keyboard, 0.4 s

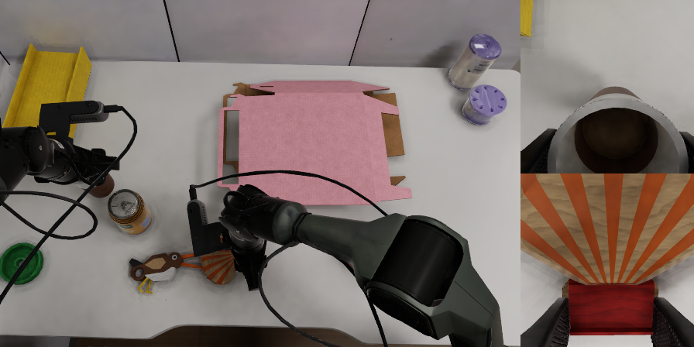R -16 830 209, -1 100 0, -17 0 99, 44. L -301 728 329, 1 95 31, 100 -2 1, 62. Camera 863, 1 91 40, 100 -1 0

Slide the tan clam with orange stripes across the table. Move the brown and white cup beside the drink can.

R> d39 w1 q1 x11 L> d50 f10 w16 k1 x11
